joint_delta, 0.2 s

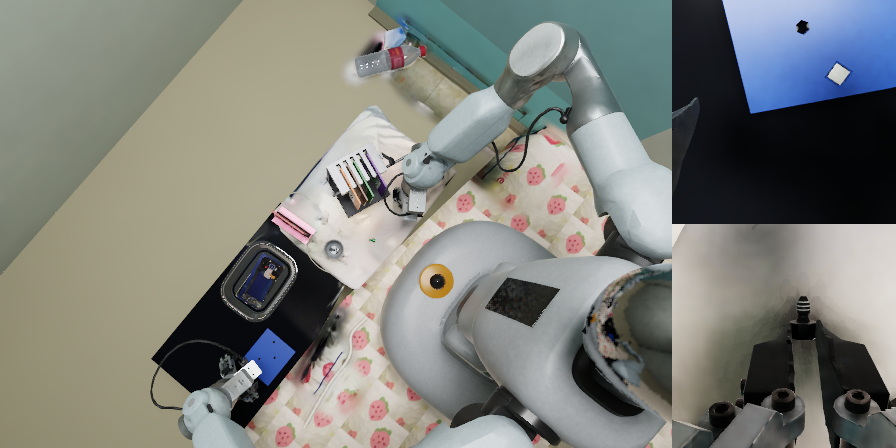R joints 18 55 -102 96 15 -19 -33, 303 -126 14, -10 15 -98, 83 56 0, 10. L joints -33 -27 120 -67 -17 -20 35, 365 541 55, -1 -9 -100, -97 22 -1, 87. Camera 347 147 1286, 7 -8 -99, -78 -63 0

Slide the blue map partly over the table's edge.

R500500500500500500500490 L521489500523502483485501
